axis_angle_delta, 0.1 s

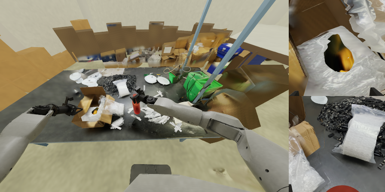R 665 168 305, 62 72 -30, 76 -65 0, 83. L 526 630 288, 59 -25 -76, -40 -91 -1, 61. Base. Camera 162 58 863, 66 2 -75, 1 -100 -2

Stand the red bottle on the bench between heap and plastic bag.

right position: -0.4 0.0 -0.7; rotation: -0.83 0.45 0.32 1.1; gripper: 8.5
left position: 0.0 0.0 0.0; rotation: 0.86 0.33 -0.40 0.1; gripper: 6.2
